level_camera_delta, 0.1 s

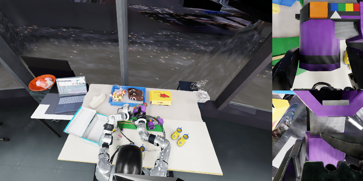R 74 810 536, 3 5 100, -67 -74 6, 51. L 26 849 517, 71 50 49, 68 -66 -31, 66. Camera 1019, 3 74 67, 100 -3 0

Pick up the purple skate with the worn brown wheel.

R500500500500500500459 L483491489500500501501
